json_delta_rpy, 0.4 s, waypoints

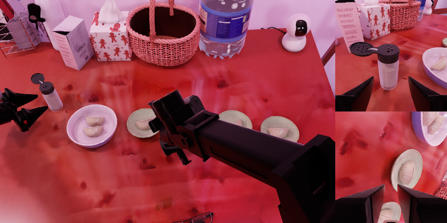R 435 52 48, 48 38 -79, 61 50 61, 21. L 519 401 56, 67 -65 -35, -69 -72 1, 57. Camera 8 -18 708, 60 6 -79, 6 -100 -3

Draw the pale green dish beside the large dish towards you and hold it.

{"right": {"position": {"x": 14.9, "y": 10.9, "z": -22.9}, "rotation": {"roll": -0.1, "pitch": 0.1, "yaw": 0.0}}, "left": {"position": {"x": 0.1, "y": 0.1, "z": 0.1}, "grip": 0.67}}
